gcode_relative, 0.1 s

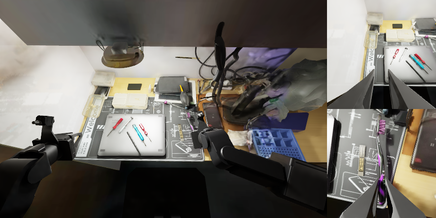R 391 -130 42, 35 8 -93, 21 -98 -1, 15. L 353 336 172, 72 -1 -70, -1 -100 0, 30. Base. Camera 219 26 594, 50 0 -87, 0 -100 1

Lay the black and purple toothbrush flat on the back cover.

T1 G91 G1 X0.5 Y14.6 Z4.2 A0.4 B0.0 C1.5 S0.0
